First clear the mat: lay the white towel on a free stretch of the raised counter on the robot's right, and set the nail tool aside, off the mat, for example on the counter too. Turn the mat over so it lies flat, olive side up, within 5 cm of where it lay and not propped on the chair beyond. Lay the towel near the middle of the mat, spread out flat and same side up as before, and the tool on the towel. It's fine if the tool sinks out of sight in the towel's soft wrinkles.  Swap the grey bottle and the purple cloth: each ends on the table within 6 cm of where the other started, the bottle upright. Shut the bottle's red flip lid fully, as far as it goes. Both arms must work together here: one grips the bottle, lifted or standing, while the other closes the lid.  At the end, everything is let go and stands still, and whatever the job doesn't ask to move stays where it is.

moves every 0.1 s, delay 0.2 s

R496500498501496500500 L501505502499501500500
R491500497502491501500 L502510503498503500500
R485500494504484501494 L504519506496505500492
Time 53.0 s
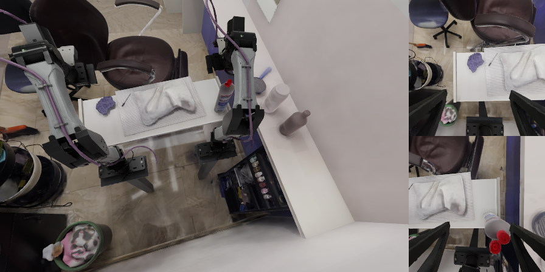C565 R536647396486589543597502526089 L405645364489589543597500525090

R478498492506478502494 L505525509494507501492
R474496490508474503492 L506530513493509501490
R472494490509472504495 L505533515493510501494
R472495491509471504493 L505534515493511502490
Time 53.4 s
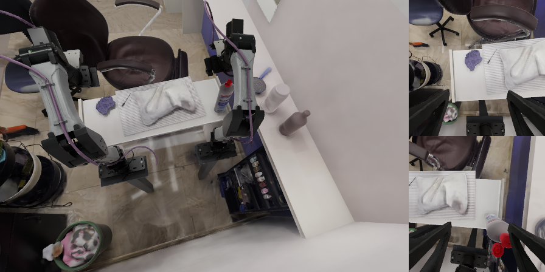C565 R534648394482589542594502534084 L406650364492591540598499522082

R471495491509470504495 L505534515493511502493
R471496491510470504494 L505534515493511502490
R471496490510470504500 L505534515493511502494
R471495489510470504494 L505534515492511502490
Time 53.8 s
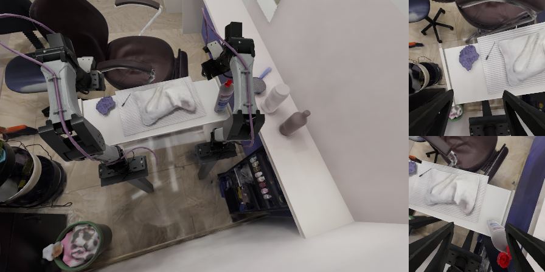C565 R527648392470586541583502556076 L409661368496595532599501512070

R470494489510470504495 L505534515492512502493
R470496488509470504493 L505535514492512502490
R470498487509470505495 L505536513492512502494
R471504486508470504494 L506536512492511501491
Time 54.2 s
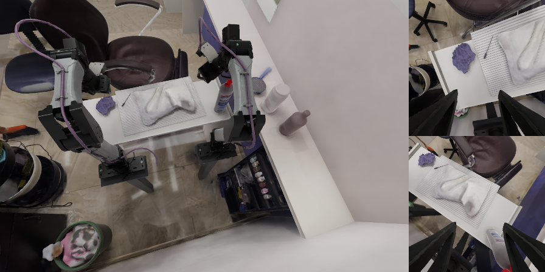C565 R519648389456582537562498578068 L411674373498597522600502499057

R470509485508470504500 L506536512492511501494
R469518484507470504495 L507536512492511501490
R469523483508470504500 L507536511491512501493
R470527483508472503495 L507534510492511501491
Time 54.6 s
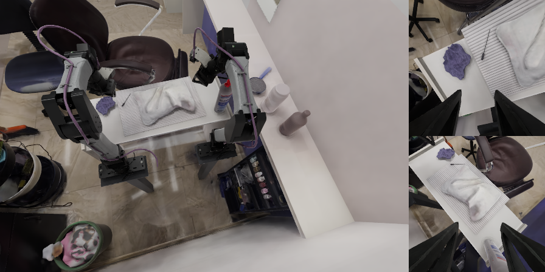C565 R511651386446579528539495592062 L414685377500599514599502488045

R472528484508473503500 L506532509492510501494
R476521488508478504500 L504524507494508501500
R478523490507480504500 L503520505495507501495
R478526490507481504500 L503517505495507501495
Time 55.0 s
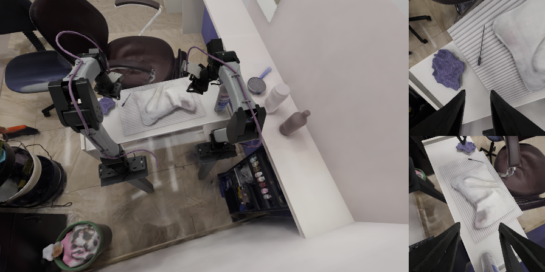C565 R504661381440579516517493598057 L416695380500600506598501479035

R477530488506481503500 L503516505495507501500
R477533488505481503500 L503514505495506500500
R477533489505481503500 L502510506497505500500
R477535490505481502500 L501506506498504500500
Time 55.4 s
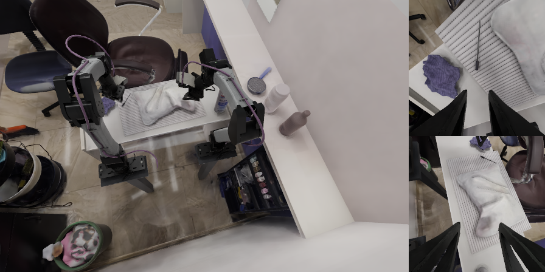C565 R498673377438578507496488599057 L417702381500600500596500472030

R478534490505481502494 L501503505499503500500
R479531491504482503494 L501501503
R482526492504485503500 L501500502
R484521493503487503500 L501499502
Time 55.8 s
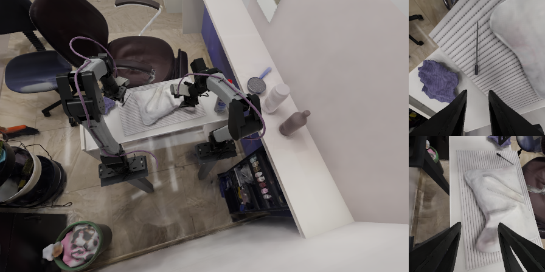C565 R493684373439579499481486597054 L417705382500600499595500470030

R487514493503489503500 L501499502
R489512494502491503500
R491510493501492503500
R492510492500493502500 L501500498
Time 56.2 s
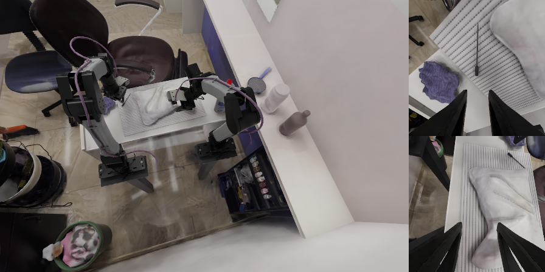C565 R489693372439579494468482593052 L417705383500600499595500469030

R493509491499493502500 L501500496
R493508491498494502500 L500500497
R494509491498494501500 L500500498
R494509490498494501500
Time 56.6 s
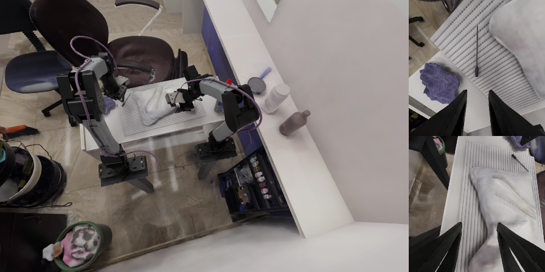C565 R487696371439579493464480591052 L417705383500600499595500468030

R496506491498495501500
R497504492498496501500
R498502493498497502500
R499502492497498501500
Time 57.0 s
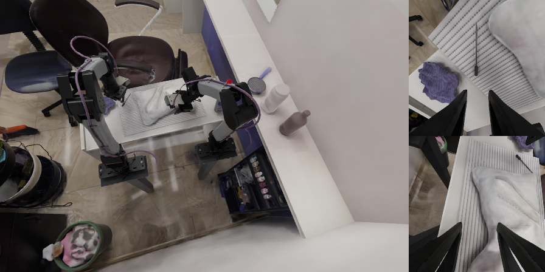C565 R486698371439579491461480590052 L417705383500600498595499468030

R499502492497498501500
R499501492496498501500
R499501492497498501500
R499501493497498501500
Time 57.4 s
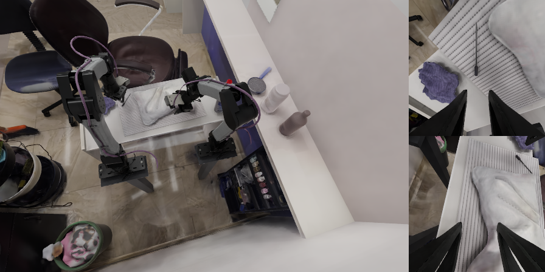C565 R486698371439579491460479589052 L417705383500600498595499468030

R500501494
R501500497
hold
hold
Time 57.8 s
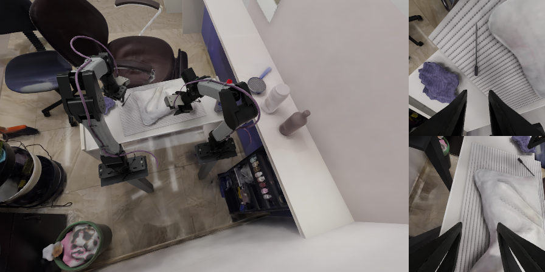C565 R485698369438578489459480589052 L417705383500600498595499468030

hold
hold
hold
R497513501 L499510501
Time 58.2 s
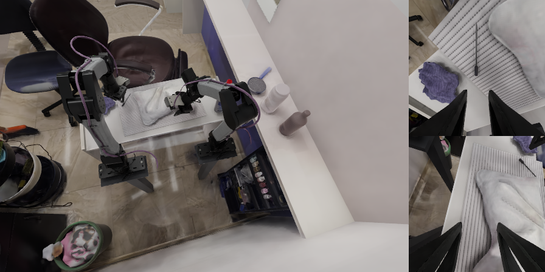C565 R485699368438578488459481589052 L417705383500600498595499468030

R495524500 L498519501500501501500
R495525500 L498521502
R493521503 L498523499
R491515508504501502500 L499521498
R492515508504501502500 L499519498
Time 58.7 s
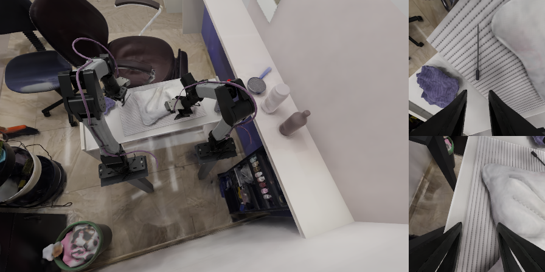C565 R486706366440579485457485589052 L417708384499600498595500468030

R493514506503502501500 L500518498
R495508506503502501500 L500514498
R495505506503502501500 L500513497
R496506507503502501500 L500512496
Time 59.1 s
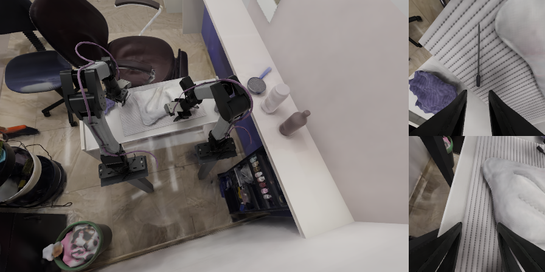C565 R485711366440578485457484589052 L417712384499600498594500467030

R497509505 L500514495
R498510504 L501515494
R498509504 L501515495
R497506505 L501513495
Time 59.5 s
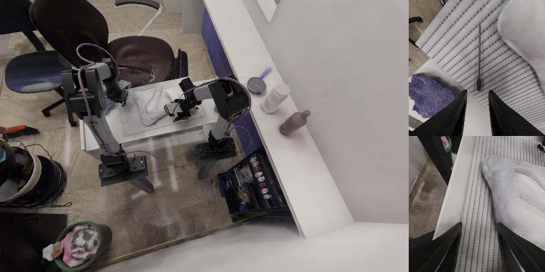C565 R484713367439578486457483589052 L417714385499600499594501467030

R497503505 L500510495
R498501505 L500508495
R498500504 L501507494
R499501503 L501506494
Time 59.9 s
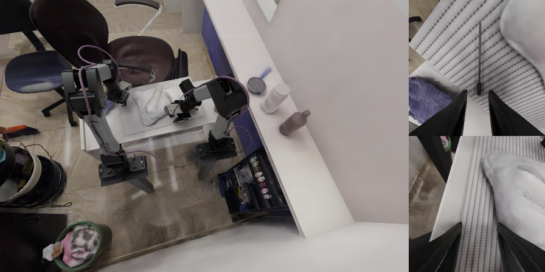C565 R484715367438578486458482589052 L417716385499600499594501467030

R499501503 L501506494
R499501502 L501505495
R500501502 L501503497
R500501502
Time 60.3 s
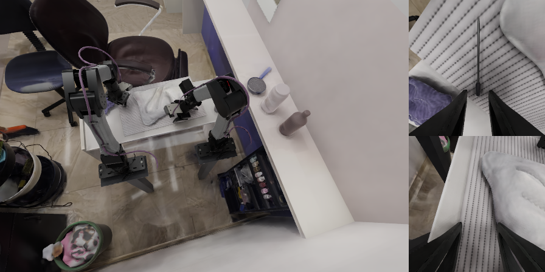C565 R483715367438577487458481589052 L417717384499600498594500467030

R501501501
hold
hold
hold
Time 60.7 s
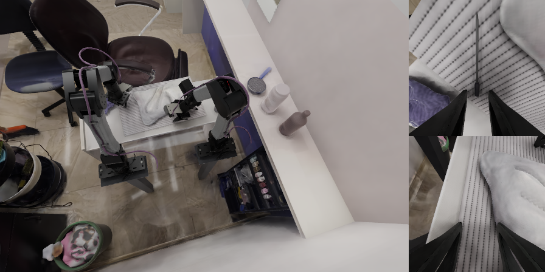C565 R483715368438578488459481589052 L417718383499600498594500467030

hold
R500504500 L500504500
R500509500 L500509500
R500508500 L500509500
R500506500 L500506500
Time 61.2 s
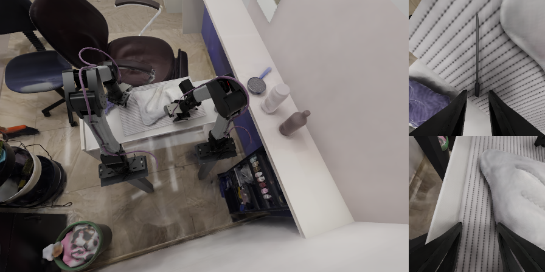C565 R483716368438578488459481589052 L417718383499600498594500467030

R501503499500500499460 L500506499499501499470
R501503499500500499460 L500506499499501499470
R503504497498500498466 L501506498499501499488
R504505496498500498486 L500506498499500499495
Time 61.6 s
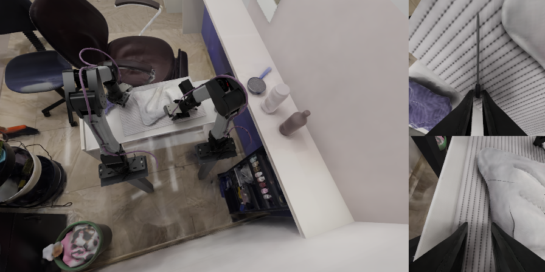C565 R482716369437577490459478589034 L417718384499600498594501467012

R503504497498500498491 L500506497499500500495
R503504498499500498491 L500506497499500500495
R503503498499500498491 L500505497
R502499500504500501491 L500494497
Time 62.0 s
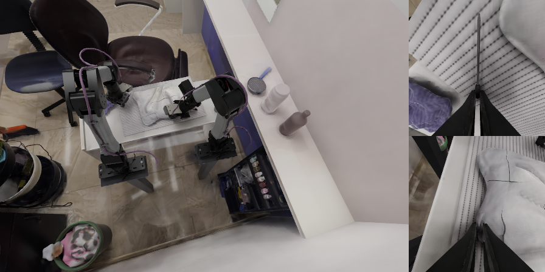C565 R482716369437577489459479589009 L417719384499600499594501466005

R501496501507500503491 L501485497
R501495501508500503491 L501484498
R500491503512500505491 L500475499
R499486505516500506491 L500466499
R498483506518500508491 L500467501
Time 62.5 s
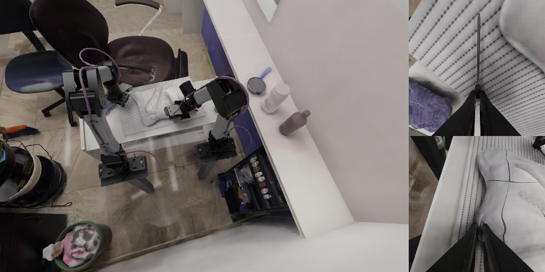C565 R483716369435576493459474588009 L417719383499600498594500466005

R496481509518500508491 L499471504
R492480512518500510491 L499475504503500500495
R490479513516499509491 L499477506504500500495
R489477515517499510491 L499477507505500501495
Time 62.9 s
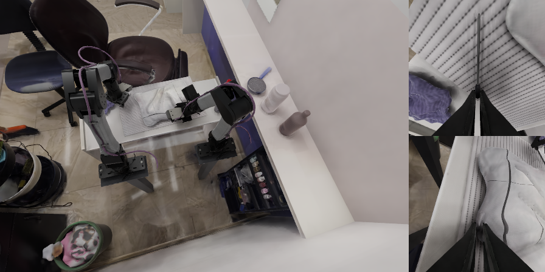C565 R485716367434575500460465585009 L417716382499600494594499466006

R488474516518499511491 L498477508505499501495
R488475515516499511491 L498480508505499501495
R488476515514499510491 L499486506503499501495
R487477514511498509491 L500495501
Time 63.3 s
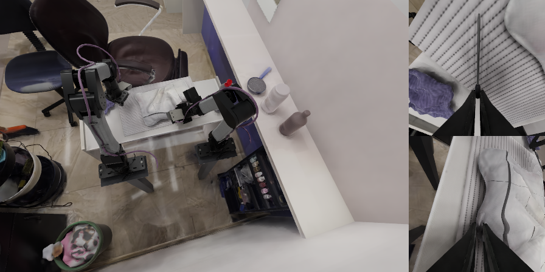C565 R485715367432573508462456581009 L417713383499600496594499466006

R488478513510498508491 L500501498
R489479512510498507491 L500502498
R489479512510498507491 L500502500
R490481511508498507491 L500502500
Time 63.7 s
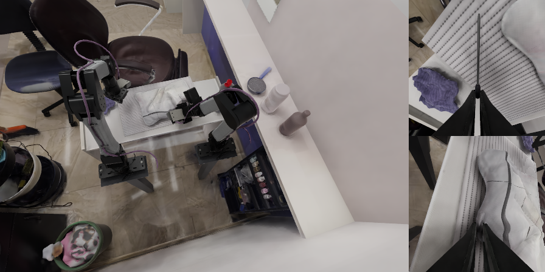C565 R485714368431572510463453580009 L417710384499600498594500466006

R492487508506499505491 L500502500
R494492504503499503491 L500502500
R496494502
R497496501
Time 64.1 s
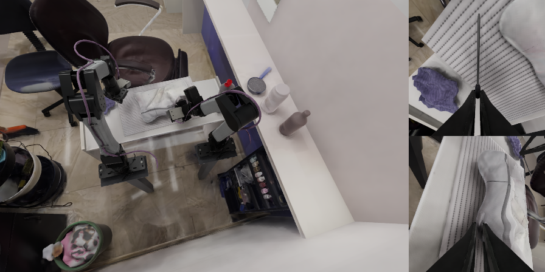C565 R483711371427567514465446576009 L417710383499600498594500466006

R497497500 L500502500
R498498499
hold
hold
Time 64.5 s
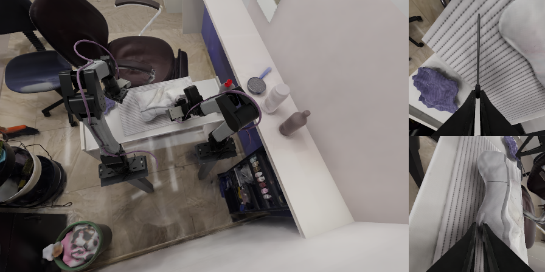C565 R482709371427566515465444575009 L417710383499600498594500466006

hold
R499496501503500502491 L496501488
R498492503508500504491 L492501477
R497489506513500507491 L487500463500499500495
R498489507515500507491 L483495460
R499491507516501507491 L483492463504500500495
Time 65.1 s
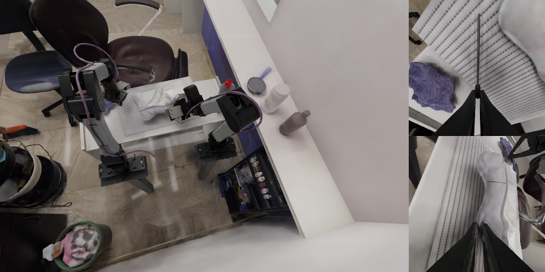C565 R481708372425564516466441573009 L416711381499600496594499467006

R499488509517501507491 L483493464503501500495
R499487511519502507491 L484496463502502500495
R499486513519502507491 L485497462502502500495
R499485514520503508491 L485497461502503500495
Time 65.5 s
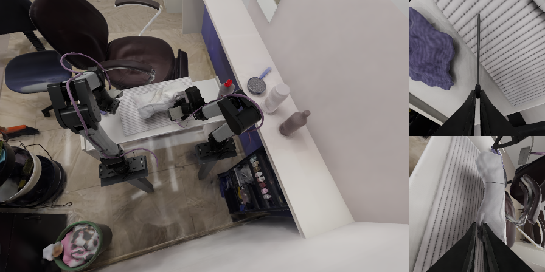C565 R480704373419554524470428563009 L410710365500600496596499472006

R499485514520503508491 L485497460502503501495
R500487513519504507491 L486497461502503501495
R499484514521504509491 L486501460501503500495
R498479516524504510491 L486503460501504500495
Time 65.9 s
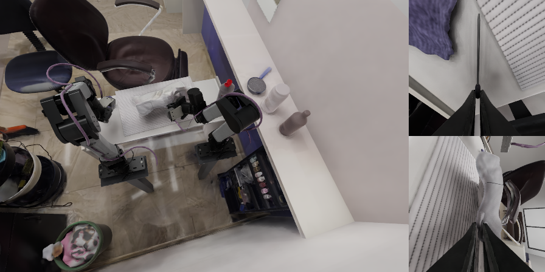C565 R478700375416544531476418551009 L405709354500600497597500474006

R500483514520504509491 L490504472500504500495
R498475517522504510491 L495508482501505500495
R497468520525504512491 L497512490501506500495
R495462527525504512491 L499516493501505500495
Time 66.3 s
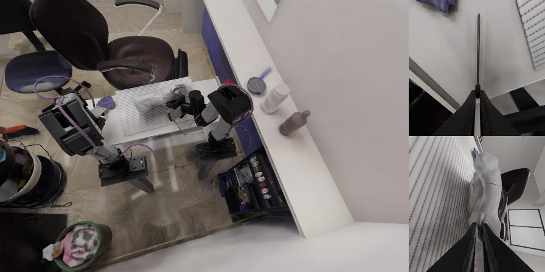C565 R477696378412531537482408535009 L400710340500600497597500476006

R493457532524505512491 L499516496501503500495
R490450536524504512491 L499516500501503501495
R492450532522504511491 L500516500
R495454526520504509491 L500517500
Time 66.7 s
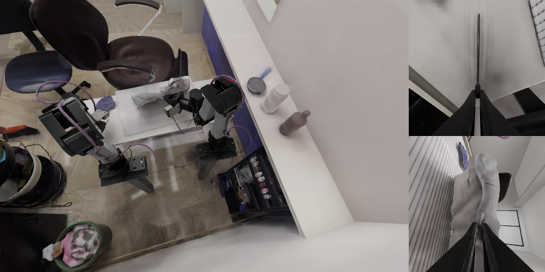C565 R473688385410514541492402516009 L399714338499600497597500474006

R497456522518504509491 L500516500
R500469516513504506491 L500512500
R502465514513504507491 L500508499
R503462512513504507491 L501504499
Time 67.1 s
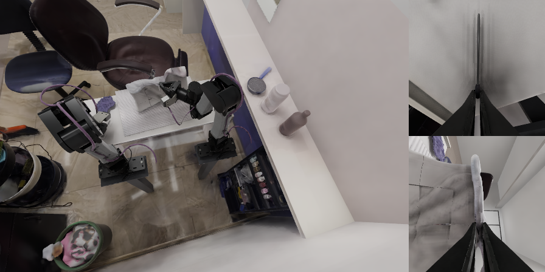C565 R469674392409497542501400496009 L399718338499600498596500474006

R503452513515504508491 L501503498
R504458512513504507491 L502504497
R504458513512504507491 L503504497499502499519
R503461514510504506491 L502503497499502499519
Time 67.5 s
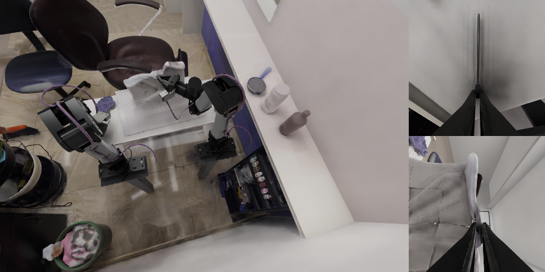C565 R468663394409487540508402484009 L399719339498600499596501474006

R502455515510505506491 L502502498499501499515
R504463513508505505491
R505463513506505504491
R504464516502506502491
